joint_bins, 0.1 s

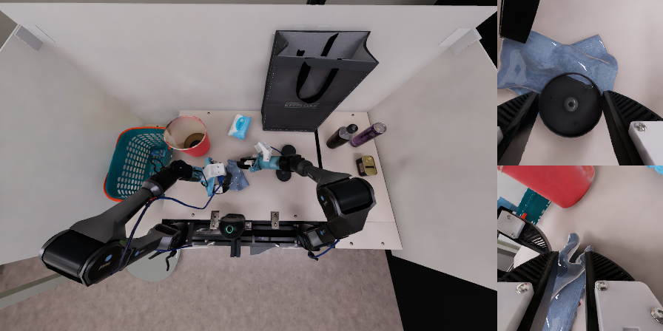R joints 16 112 -48 98 55 -98, 314 13 53, 14 89 -43, 61 -42 -67, 29. L joints -18 87 -41 -45 44 94, 235 88 45, 6 -54 -84, -99 -16 3, 72. Camera 110 -25 690, 28 0 -96, 1 -100 0

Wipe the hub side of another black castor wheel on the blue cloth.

128 128 128 128 128 128 75 128 130 125 128 128 128 148
